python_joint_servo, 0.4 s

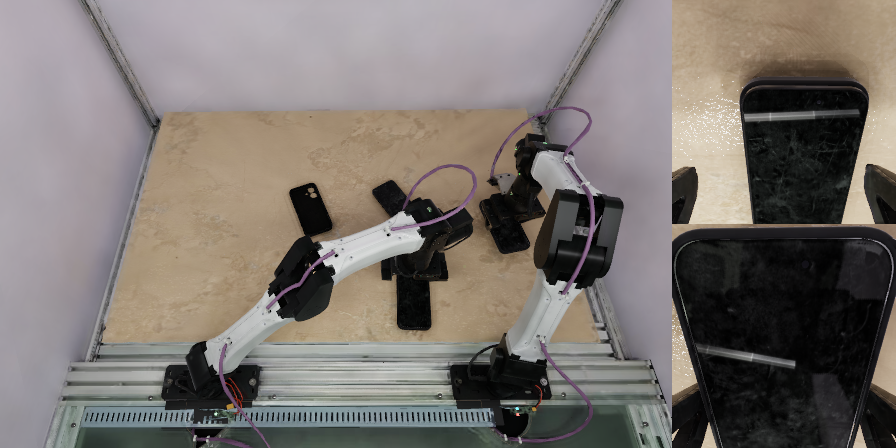R joints -11 115 87 -63 0 -23, 363 -371 46, -3 1 -100, 21 -98 -1, 76. L joints -63 144 136 -82 0 -61, 220 -128 53, 0 0 -100, -3 -100 0, 86. Camera -157 28 950, 50 1 -87, 0 -100 -1
right.servo_j([-0.190, 2.004, 1.512, -1.104, -0.005, -0.398])
right.gripper.move(0.076)
left.servo_j([-1.105, 2.511, 2.381, -1.438, 0.001, -1.071])
left.gripper.move(0.086)

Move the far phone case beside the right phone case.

right.servo_j([-0.066, 1.862, 1.371, -1.083, -0.003, -0.211])
right.gripper.move(0.034)
left.servo_j([-0.997, 2.402, 2.226, -1.405, 0.000, -1.024])
left.gripper.move(0.088)
